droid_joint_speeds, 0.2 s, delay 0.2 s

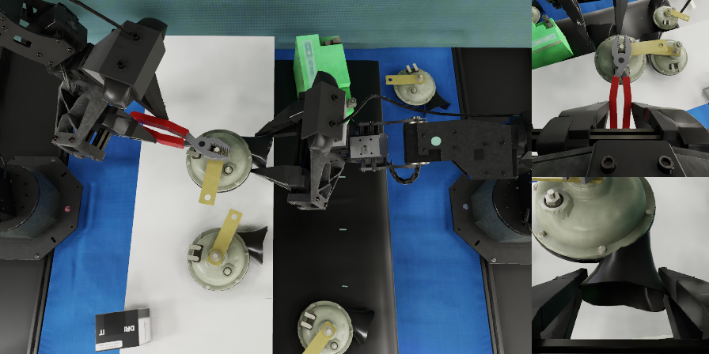R joints -1 -11 28 -20 11 22, 28 7 273, 10 88 -46, 99 -11 0, 47. L joints 19 -21 9 -20 80 36, 40 138 335, -19 -45 -87, -95 31 4, 28. Camera -166 -4 811, 28 0 -96, 1 -100 0

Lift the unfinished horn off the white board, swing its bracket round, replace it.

[0.00, 0.00, 0.00, 0.00, 0.00, 0.00, 0.96, -0.60, -0.05, 0.02, 0.70, -0.09, -1.31, 1.00]
